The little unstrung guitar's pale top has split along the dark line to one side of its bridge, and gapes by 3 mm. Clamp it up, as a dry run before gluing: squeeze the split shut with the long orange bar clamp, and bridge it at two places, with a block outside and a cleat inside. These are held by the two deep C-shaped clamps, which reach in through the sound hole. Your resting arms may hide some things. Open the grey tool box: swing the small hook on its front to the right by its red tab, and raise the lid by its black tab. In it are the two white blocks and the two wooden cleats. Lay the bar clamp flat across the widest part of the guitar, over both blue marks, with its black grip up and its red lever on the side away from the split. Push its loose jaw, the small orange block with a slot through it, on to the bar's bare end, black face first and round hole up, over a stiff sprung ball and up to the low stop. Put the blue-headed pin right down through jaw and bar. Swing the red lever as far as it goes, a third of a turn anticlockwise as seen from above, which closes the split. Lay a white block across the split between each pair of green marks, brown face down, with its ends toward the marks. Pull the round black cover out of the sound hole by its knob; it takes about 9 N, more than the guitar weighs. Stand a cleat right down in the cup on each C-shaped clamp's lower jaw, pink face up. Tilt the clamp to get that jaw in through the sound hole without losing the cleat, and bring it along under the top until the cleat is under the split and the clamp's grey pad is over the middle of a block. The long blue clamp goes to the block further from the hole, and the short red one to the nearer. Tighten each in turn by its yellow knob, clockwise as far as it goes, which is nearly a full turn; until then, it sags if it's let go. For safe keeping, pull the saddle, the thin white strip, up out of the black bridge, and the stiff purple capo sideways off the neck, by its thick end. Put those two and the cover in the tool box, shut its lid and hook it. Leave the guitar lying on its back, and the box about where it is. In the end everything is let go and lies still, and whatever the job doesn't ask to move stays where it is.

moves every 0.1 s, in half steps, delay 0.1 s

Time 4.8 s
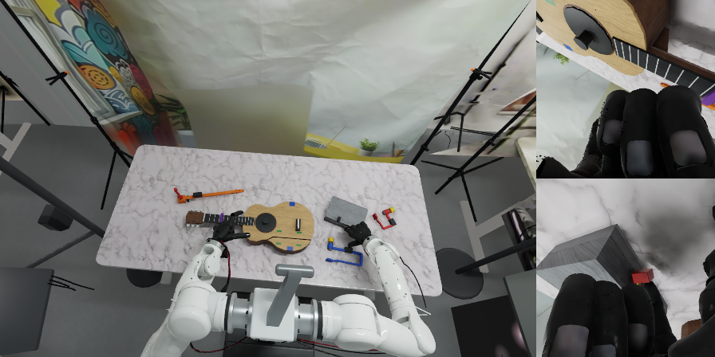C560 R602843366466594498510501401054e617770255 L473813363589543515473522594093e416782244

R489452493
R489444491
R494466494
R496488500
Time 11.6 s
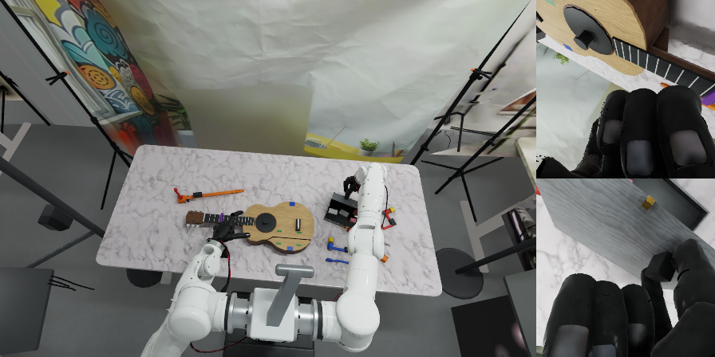C560 R597818409446575463467440427023e586749327 L473813363589543515473522594093e416782244

hold
hold
R500500498500500500540
R500500498500500500540
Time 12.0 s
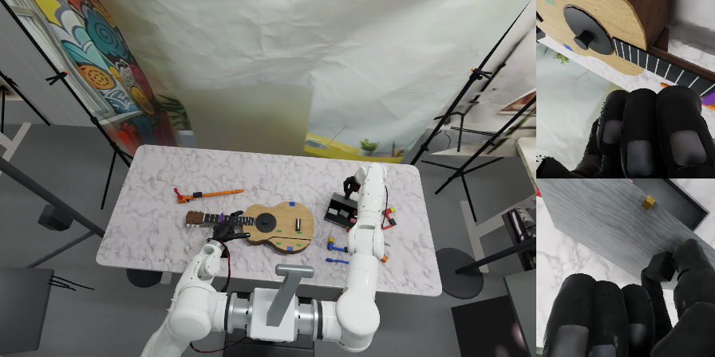C560 R597819409446575462467440427032e586749327 L473813363589543515473522594093e416782244

R500500500500500500525
R500498502500500500512
R500500502500500500505
hold
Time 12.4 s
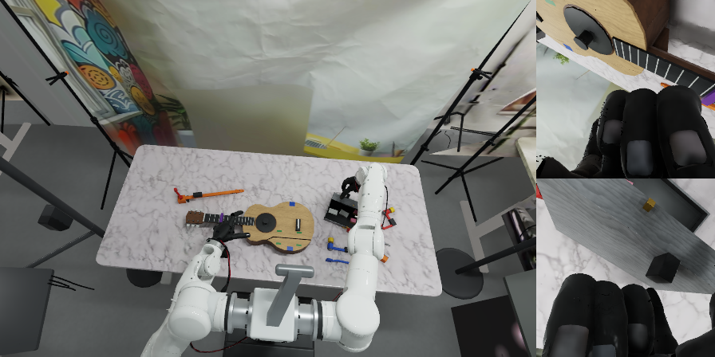C560 R597819408446575462467440427064e586750327 L473813363589543515473522594093e416782244

hold
hold
hold
hold
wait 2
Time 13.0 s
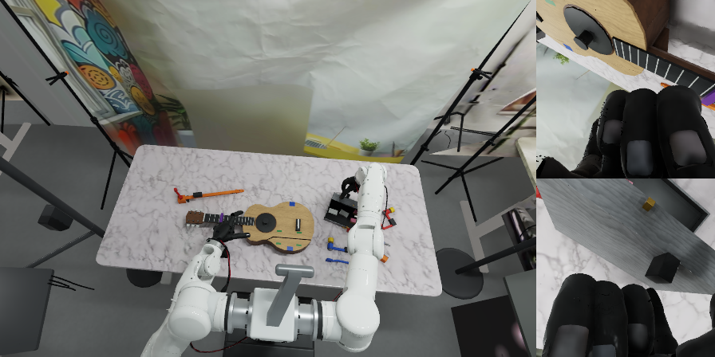C560 R597819409446575462467440427065e587750327 L473813363589543515473522594093e415782245

R504502496510500497500 L479500521499502514460
R503500492514500495500 L477500522499502514460
R505500488521498491500 L466494534499502518471
R500496496520498493500 L472502526497504518486
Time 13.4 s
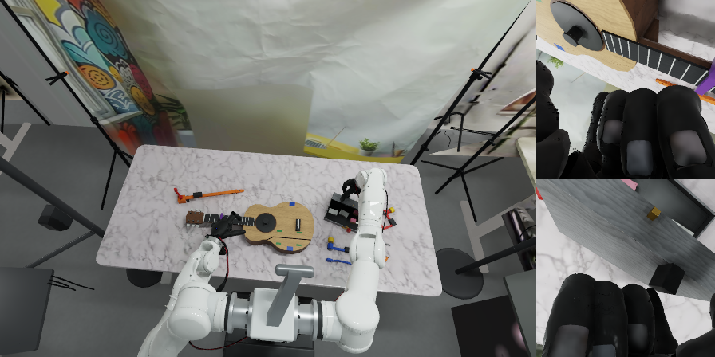C560 R598820407448579467465446424065e590760320 L470814366586550514473521594047e413782248

R505500488521500491500 L461496541502504524495
R507498487527500488500 L453500545498504528500
R507502485521500491500 L463496539500502522500
R503500488521498491500 L465496539500504522500
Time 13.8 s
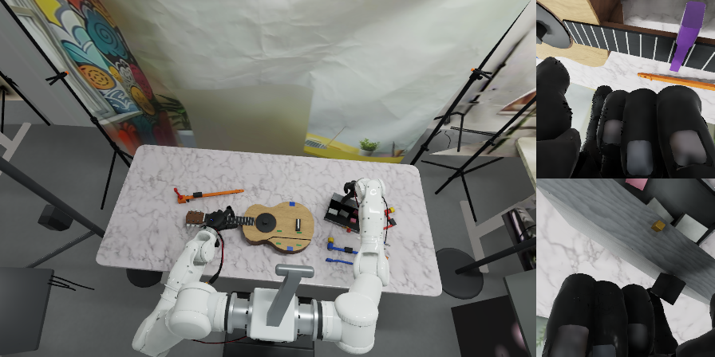C560 R599820405454587480462461416065e595772308 L462813374576564511472517594037e407781257

R507498487527500488500 L457502543496506528500
R505502486520500493500 L463496539500504522500
R503502486522500493500 L463498539500504522500
R509500487529500488500 L455502543496504530500
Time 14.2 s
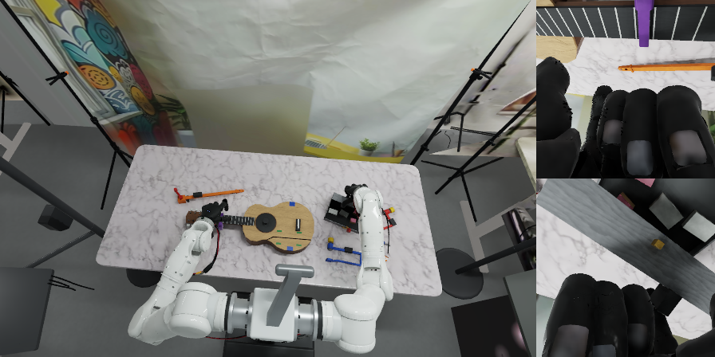C560 R600821403460592495460478411065e598778297 L454814381565576507473514595037e403779267

R507504485519500491500 L463496539500502522500
R504502496519500491500 L464496537500504522500
R508498505527500488500 L455504543496506530500
R506504500519500491500 L463496539498504522500
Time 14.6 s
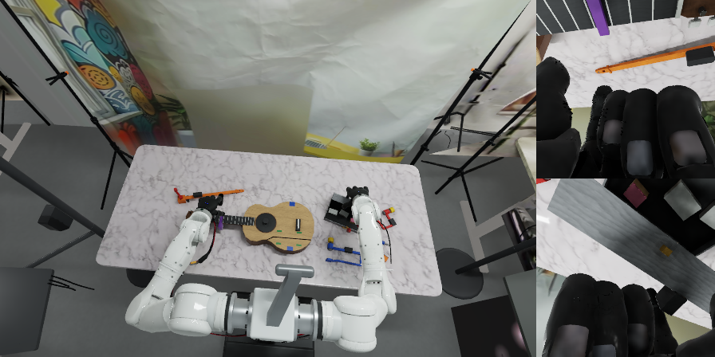C560 R602821402468594511460497409065e599782287 L446814389549587504473511596037e400776276

R506504506518500493500 L465498539497504520500
R509502517521500491500 L455502545498504528500
R507506510516502493500 L462498537500502522500
R509504517500502500500 L464506535498504522500
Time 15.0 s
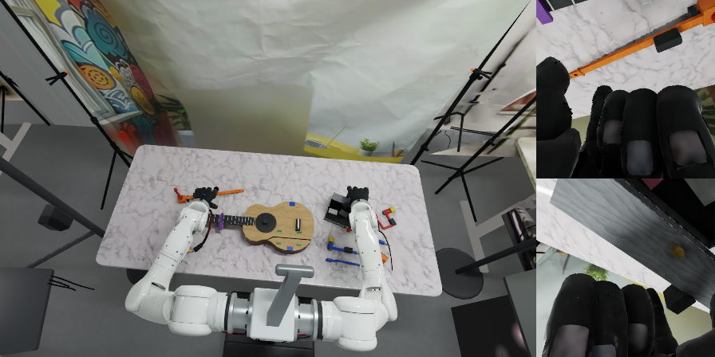C560 R603821404474593524460512409065e599784282 L438814396535594502474508596037e399774284

R516500531490500505500 L455516543496506528500
R516494529492500505500 L462510537498504522500
R516498527488502505500 L466520532497502520500
R516500533480500507500 L464536537498504524500
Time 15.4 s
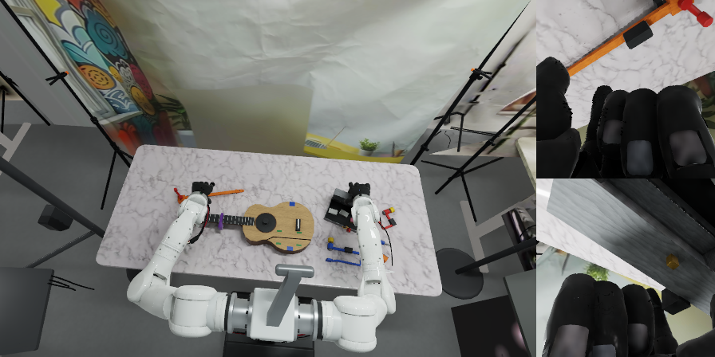C560 R606821410472594521460508409065e599782289 L430816404517599499476505597037e400772292

R519492537482500507500 L466538536498504522500
R520498533488502505500 L466542534497504520500
R516508531490502505500 L464546537498504522500
R516510531490502505500 L462552537496504524500
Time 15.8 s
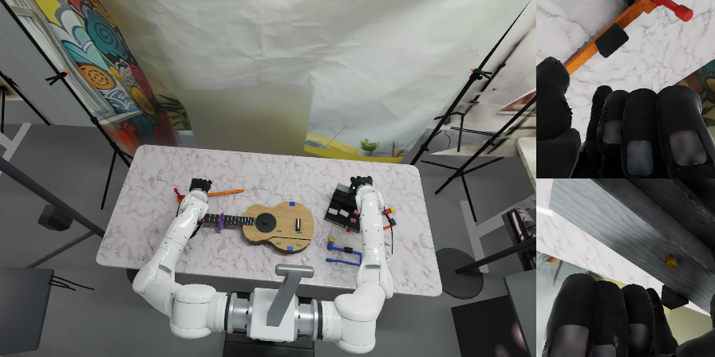C560 R608820416468594512460498408065e597777300 L423822411502600498478502598037e402772298

R512504523494502502500 L466550536496504522500
R509504513496500502500 L468544532497502518500
R505504510 L474536526499502516500
R505502508496502502500 L479528519499502514500
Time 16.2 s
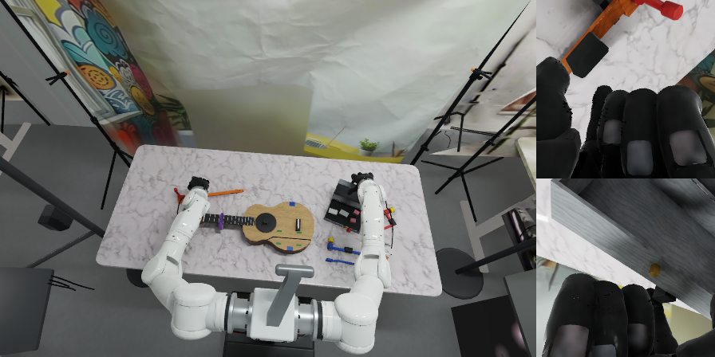C560 R611821421466594507460493409065e595772308 L415833419484599496481500598037e408773306

R502502504 L487522513497500508500
R502492502 L495510508
R502484500 L498502504
R500480500
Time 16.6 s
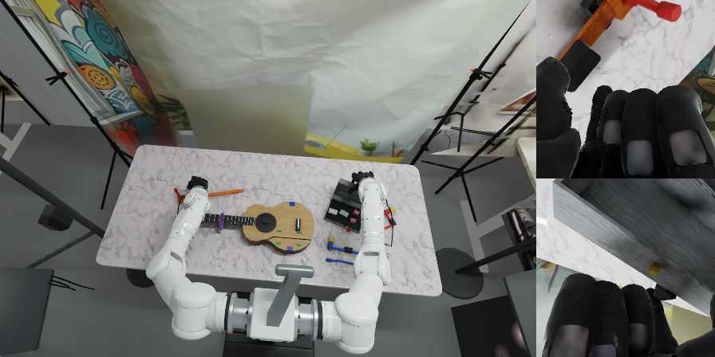C560 R611821422465594506459491409065e595770310 L412836421479598495481501598037e411773309

R502480500
R502482500
R502482500
R502482500
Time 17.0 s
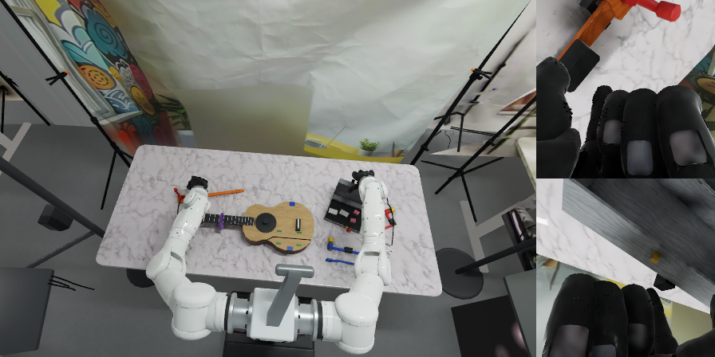C560 R611818422466594506459491409065e595770310 L412836421479598495481501598037e411773309

R504484502
R502492500
R502496500
hold
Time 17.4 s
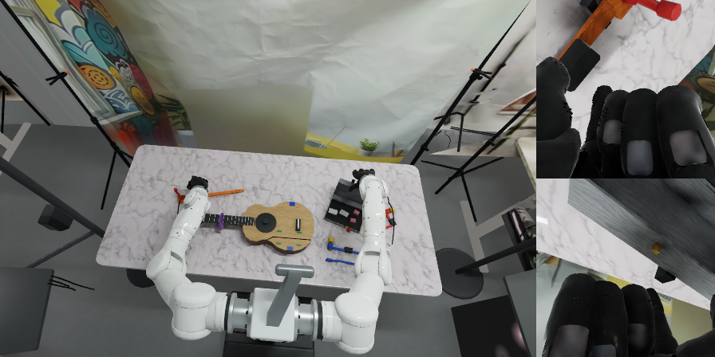C560 R611816422466594506459491409065e596769310 L412836421479598495481501598037e411773309

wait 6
L500514498
L498526498
L498530496
L496526496
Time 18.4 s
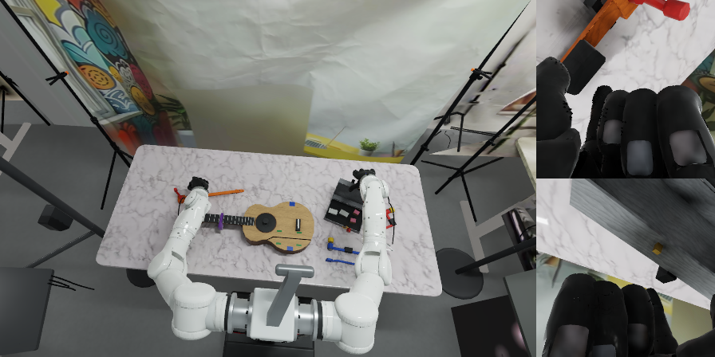C560 R611815422465594506459491409065e596769310 L412839422479598495481501598037e412774310

L496520498
L496518498
L498512498
L500512498
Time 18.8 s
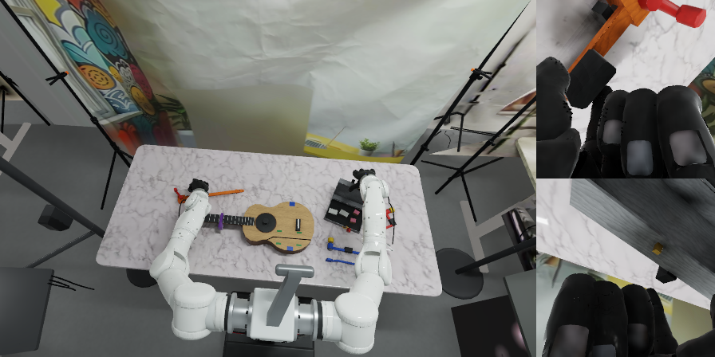C560 R611815422465594506459491409065e596769310 L412843421479598495481501598037e414774310

L498514500
L498514498
L498506500
hold
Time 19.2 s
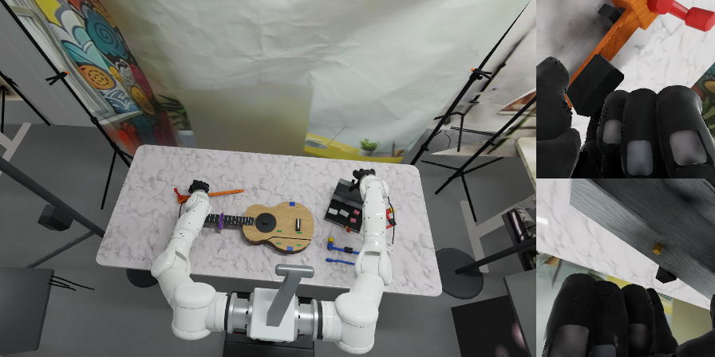C560 R611815422465594506459491409065e596769310 L412846421479598495481501598037e415775310

hold
hold
hold
L500498500502500500464
L500498500500502500464
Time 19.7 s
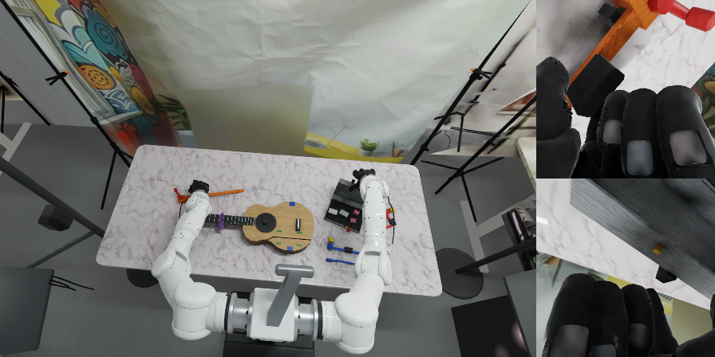C560 R611815422465594506459491409065e596769310 L412846421479598495481501598037e415775310

L498500498500502500489
L496500498500500502489
L498500498500500502489
hold
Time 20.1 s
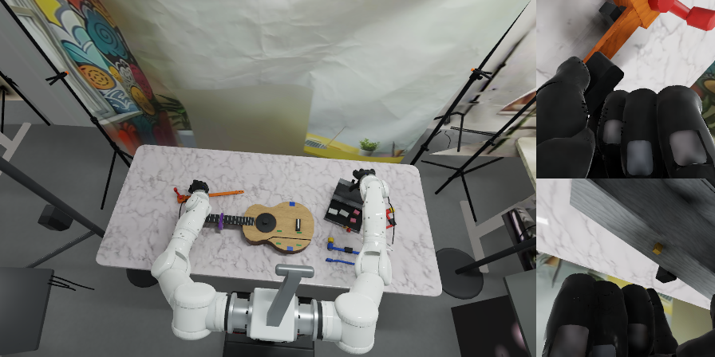C560 R611815422465594506459491409065e596769310 L412846421479598495482501598016e415775310

hold
hold
hold
R508490473495502490465 L500484500
R516482445493502482465 L500468500
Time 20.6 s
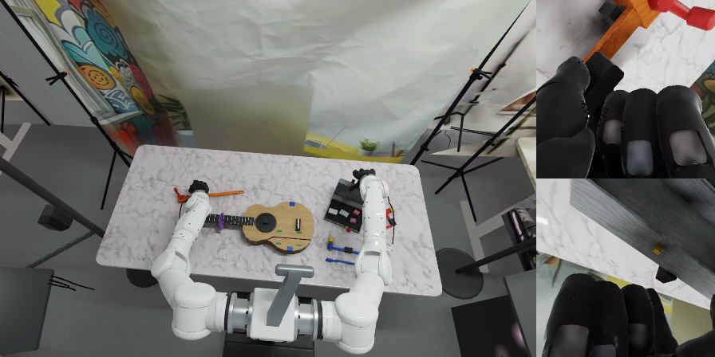C560 R611815421467594506459491409056e596770309 L412845421478597495482501598016e414775310

R516478441493502482489 L500462502
R514478441493504482500 L514462499500506498490
R516478439493504480500 L526462496500510498490
R514480441493502480500 L530462496500512498490
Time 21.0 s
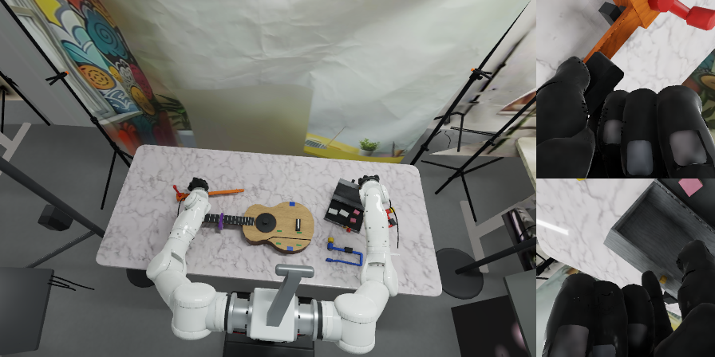C560 R616811408479598500455490411031e601773300 L413838421478598496484501599016e411773308

R514484441493502480500 L544464493500518498490
R516488437493504480500 L555464490500524500490
R516492437493504482500 L559466488500526500490
R516494437493502482500 L557466488500526498490
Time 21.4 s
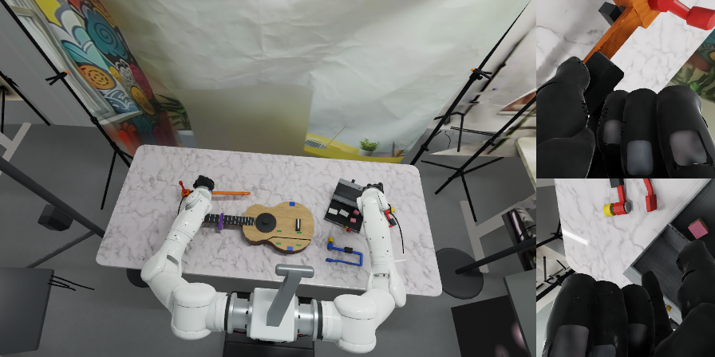C560 R619809397492600495451491413031e605775293 L421831419478598498496501600016e408772306

R518498435491504481500 L559466488500526498490
R516500437491504481500 L557466488500524498490
R514504439493502480500 L561466488498526498490
R516508435493502480500 L561466488498526500490
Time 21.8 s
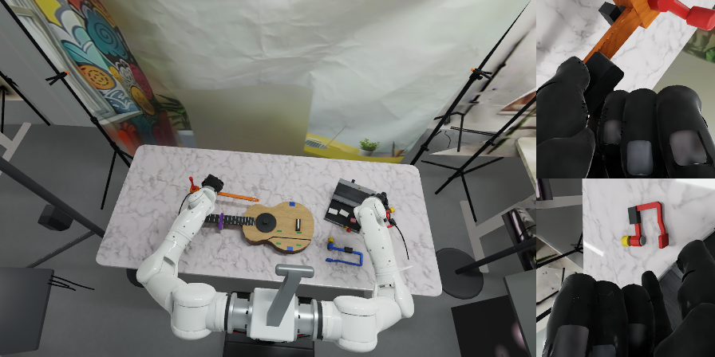C560 R624808382507599488447493415031e610775283 L434824416480598502517502599016e405770305

R514510439491504483500 L558464492500524500490
R514520443491504485500 L559470490502526498490
R514532445493502484500 L563474490500528498490
R511536449493502486500 L555480490500524498490
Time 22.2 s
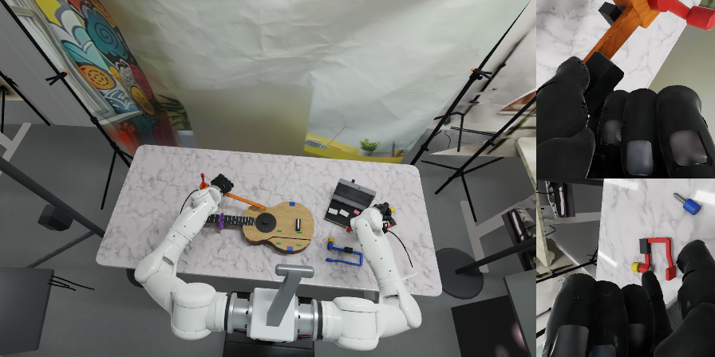C560 R627809371517597483444495417031e613774275 L445819414480598504532502595016e404769305

R507544455493502488500 L556484492502524498490
R509552457493502488500 L561492490500526500490
R509556459493502488500 L561494490498524498490
R511558459493502488500 L562494492500524498490
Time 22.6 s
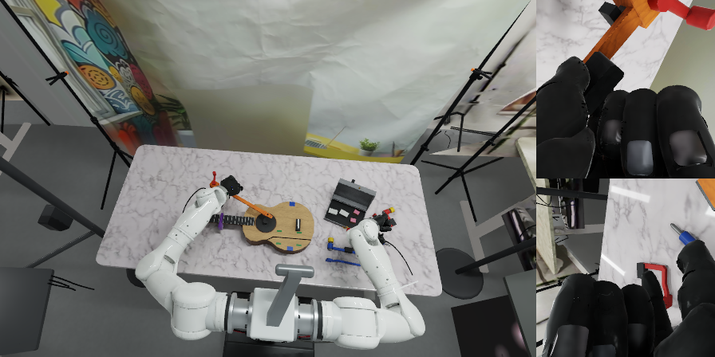C560 R630819360527594478442497419031e614774268 L458817411482598507551503586016e404768307

R511562457493502488500 L560496492500526498490
R511562457491502489500 L559498490500526498490
R511562457491502489500 L557498490500524500490
R511562457493502488500 L561498490498524498490
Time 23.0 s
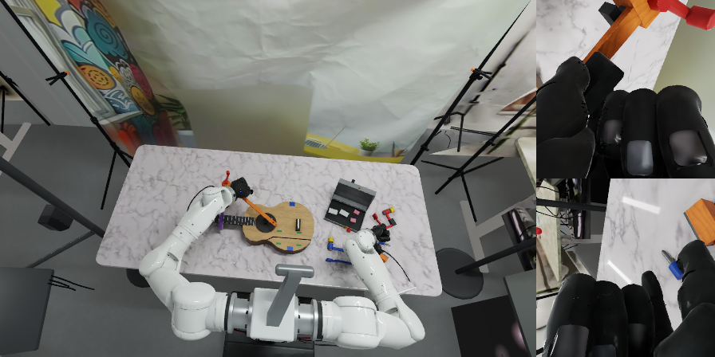C560 R633830352535590473440499420031e613776263 L470816409485598510566502575016e407768310

R509560455493502490500 L560498492498524498490
R504536474496502494500 L562498492500526498490
R501514492 L569498489500530498490
L557498490500524500490
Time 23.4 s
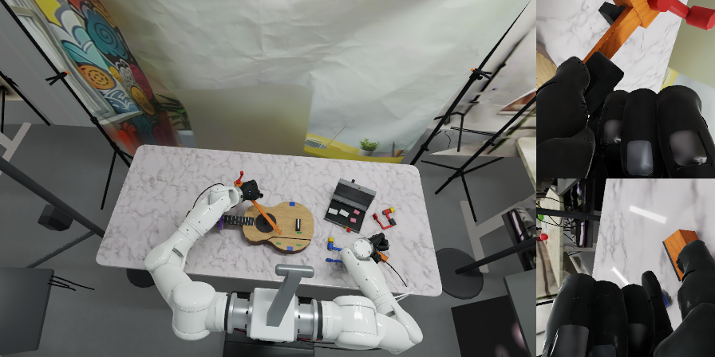C560 R634839345540586469439500421031e611777261 L482816406488599512579502561016e411768314

L556500492500522500490
L563502490498528498490
L557500490498524498490
L554504492500522500490e522480533
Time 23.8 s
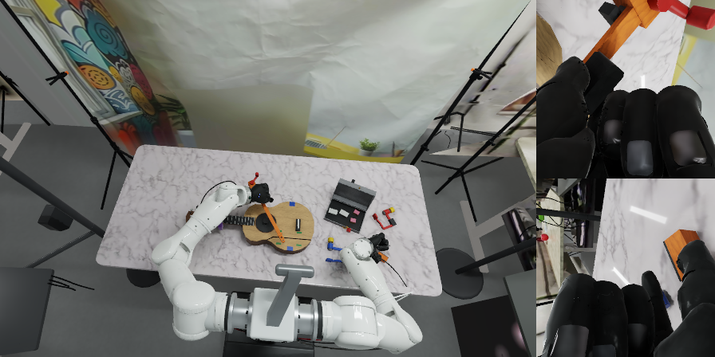C560 R635839345540586469439500421031e611777261 L494817404491599513589502545016e416767320

L563508490500528500490e531476538
L556506492500524500490
L554508492498522500490
L562514492498526500490
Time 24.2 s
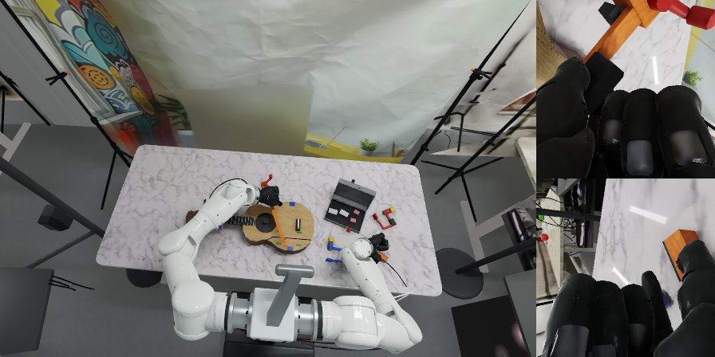C560 R634839345540586469439500421031e611777261 L506818401494599514596502529016e422764326

L558510492500524498490
L554510492500522500490
Re492506495 L554510494500524500490
Re492508495 L556506492500522498490e552474530
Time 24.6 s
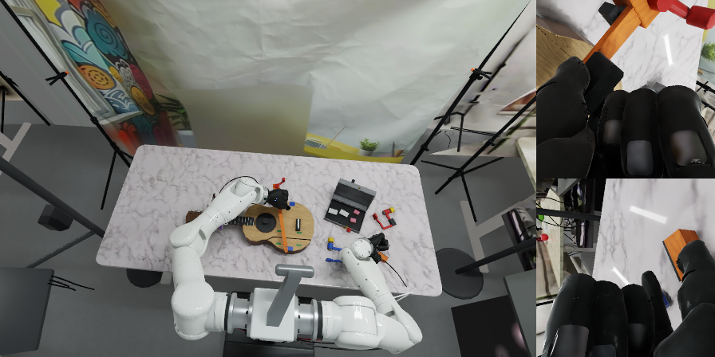C560 R634839345540586469439500421031e611777261 L516821400497599514599501513016e430762331

L528504500500510500490e529478520
L520506501500510502490
L526504498500512500490
L530502498500512500490
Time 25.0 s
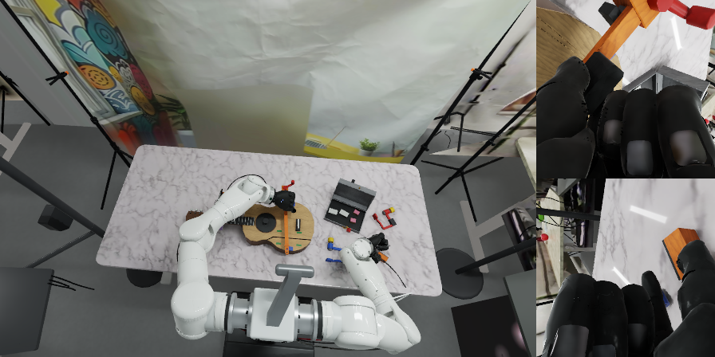C560 R634839346540587470439500421031e610778261 L525822398500599514600500500016e438758335

L522502500500508500490
L518502501500506500490
L516500501500506500490
L516500501502506500490
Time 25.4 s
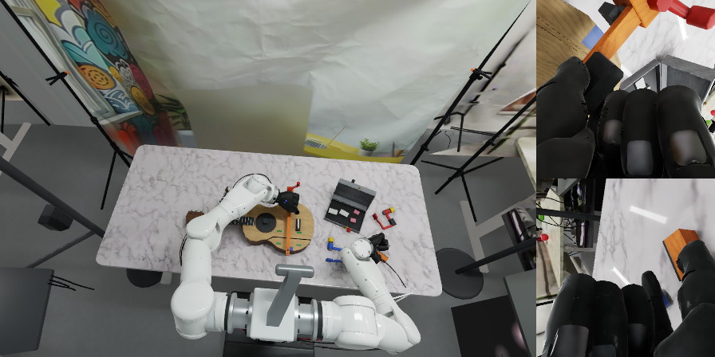C560 R634839345540586469439500421031e610778260 L528823397501599513600500494016e444757336

L516500501502506500490
L516500499500506500490
L512498501
L506496502
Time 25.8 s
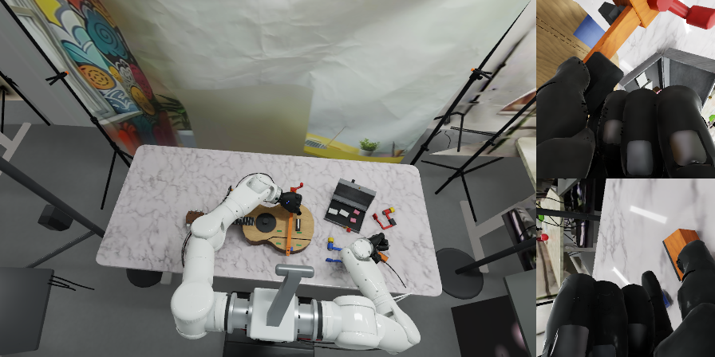C560 R634839345540586469439500421031e610778260 L531824396501599513599500490016e448756337

L502496502
L502496502
hold
L502496502
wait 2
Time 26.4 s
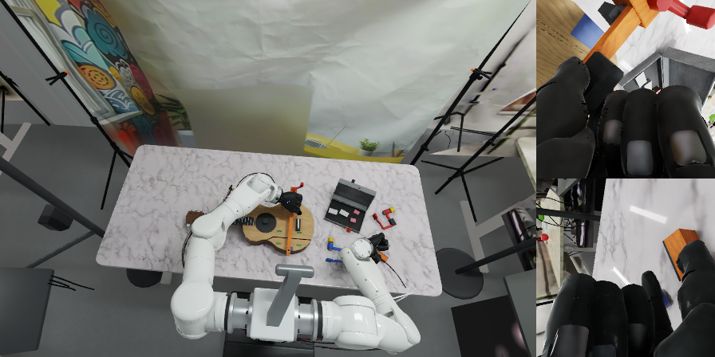C560 R634839345540586469439500421031e610778260 L532824397501599514599500489016e449756337

hold
L502514500500500502490
L502524500502498504490
L502528498502498506490
L502520496
L504514496
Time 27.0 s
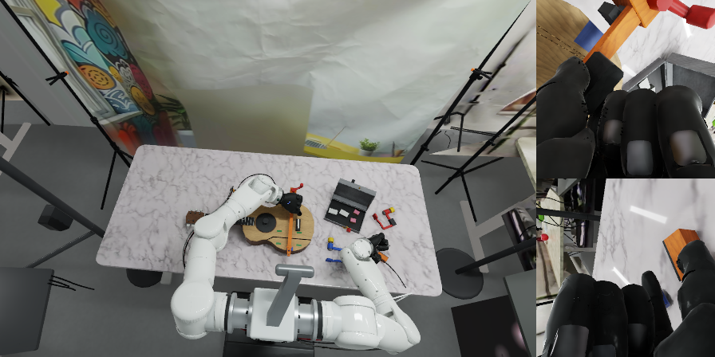C560 R634839345540586469439500421031e610778260 L532827397498599515599503490016e450756337

L500516498
L500520496
L500514496
L500514494
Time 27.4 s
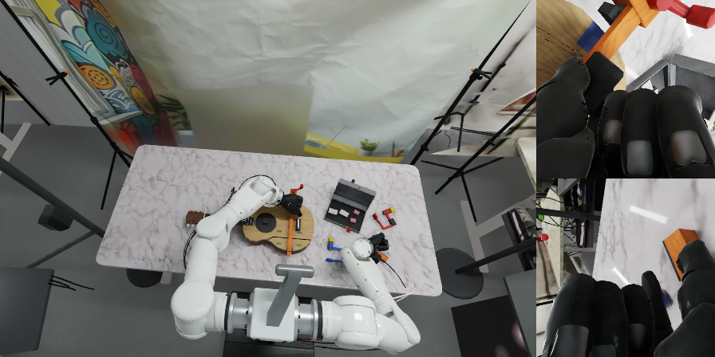C560 R634839345540586469439500421031e610778260 L532829397498599515599503491016e452757337

L500516494
L500516494
L500510496
L500504496
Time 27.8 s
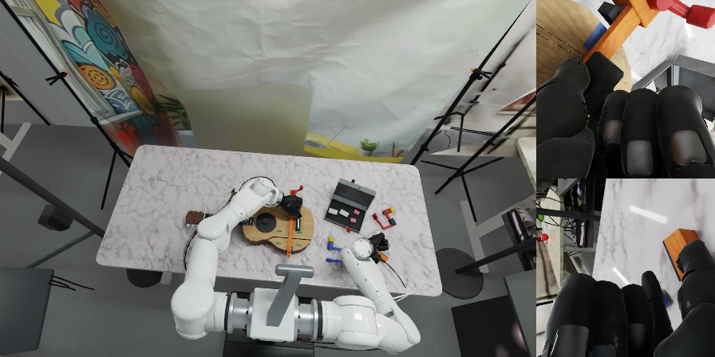C560 R634839345540586469439500421031e610778260 L532832397498599515600503491016e453758336

L502502496
L500504496
hold
hold
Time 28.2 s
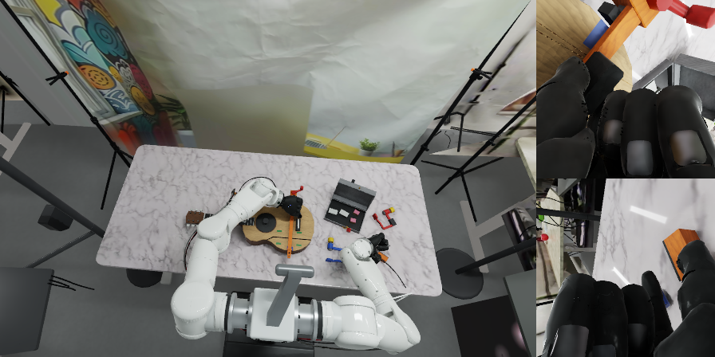C560 R634839345540586469439500421031e610778260 L532832396498599515599503490016e453758336

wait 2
R498516500
R496530500
R496532500500502502500
R498524502
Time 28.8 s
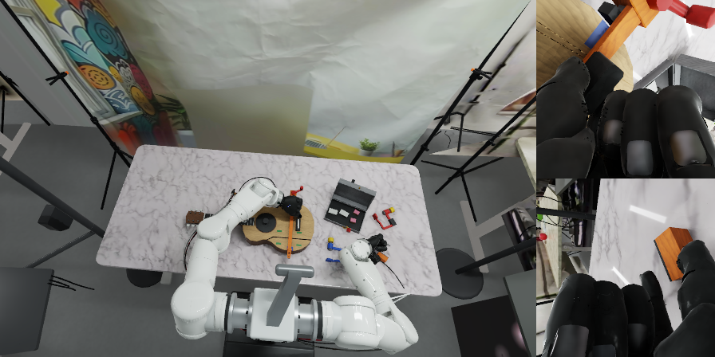C560 R634842346540586470439500421031e609779261 L532832396498599515599503490016e453758336

R500520502
R498518500
R500514500
R500512500
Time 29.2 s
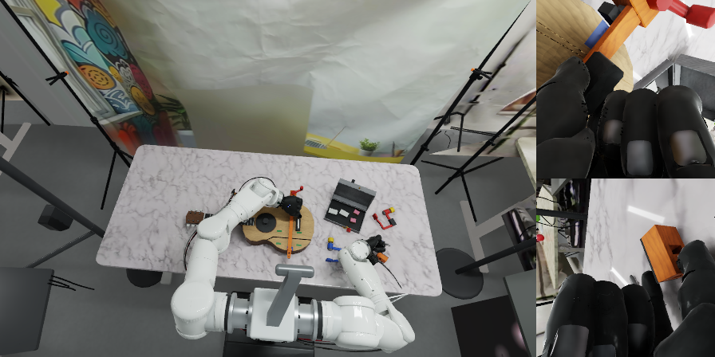C560 R634846346539587469439500421031e607781262 L532832396498599515599503490016e453758336

R500514500
R500514500
R500508500
hold
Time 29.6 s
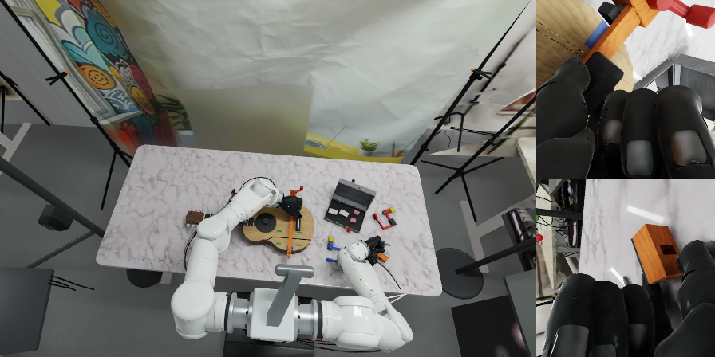C560 R633849346539587469439500421031e606782262 L532832396498599515599503490016e453758336

hold
hold
R500500502500502500468
R500500502500502500468
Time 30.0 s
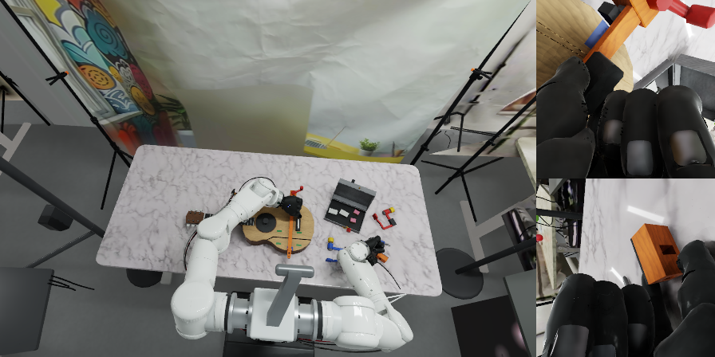C560 R633849346539587469438500421027e606782262 L532832396498599515599503490016e453758336

R500500500500500500482
R502500498500500500482
R502500498500500500482
hold
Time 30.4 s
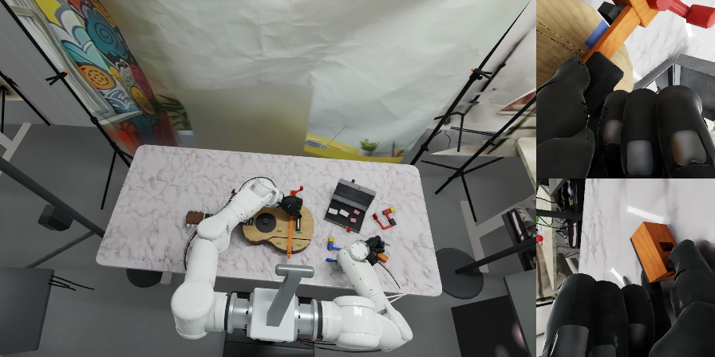C560 R634850346539587469438500421022e606782262 L532832396498599515599503490016e453758336

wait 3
R500480500502500502490
R500460500504500504490
R502460502513502511490
R502476500521504521490
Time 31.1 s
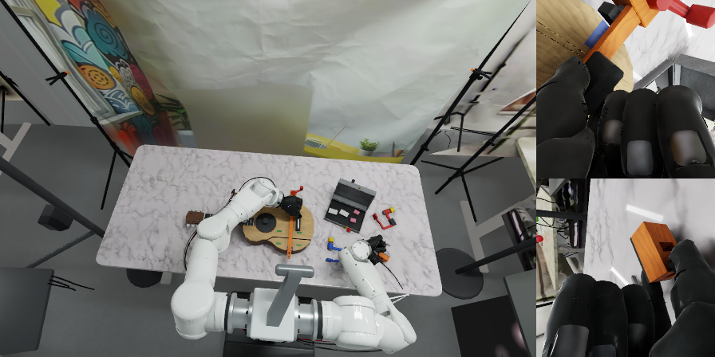C560 R634845346536589472438500422022e608780260 L532832396498599515599503490016e453758336

R504482498526506522490
R506480498526506522490
R506482498526504524490
R508482495526504524490
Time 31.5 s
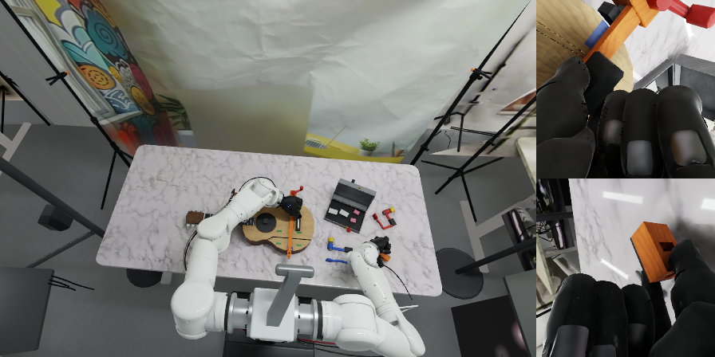C560 R634842345521597485435503424022e611776253 L532832396498599515599503490016e453758336

R508484495526506522490
R508488495526506522490
R506494496526506524490
R508496493526506524490
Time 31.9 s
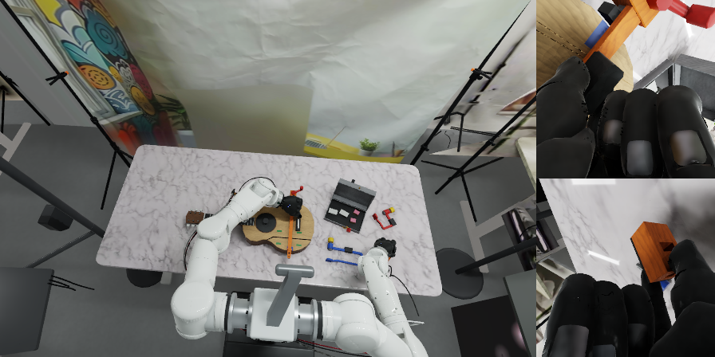C560 R634839345501600506431505427022e610773242 L532832396498599515599503490016e453758336

R508496493526504524490
R508498493524504522490
R510500493524506522490
R510502493524506524490
